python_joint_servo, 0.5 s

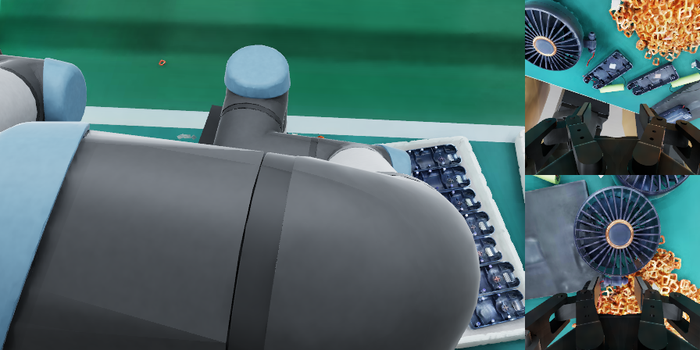R joints -187 -92 141 -138 -90 -87, 353 -84 51, 0 0 -100, 99 -17 0, 40. L joints -185 -95 130 -95 -110 -30, 260 206 114, -50 -29 -82, 50 -86 0, 58. Camera -114 -116 838, 54 3 -84, 5 -100 0
right.servo_j([-3.256, -1.612, 2.460, -2.414, -1.569, -1.512])
right.gripper.move(0.040)
left.servo_j([-3.237, -1.658, 2.265, -1.660, -1.915, -0.529])
left.gripper.move(0.058)

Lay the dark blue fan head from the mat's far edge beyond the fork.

right.servo_j([-3.256, -1.600, 2.466, -2.431, -1.569, -1.512])
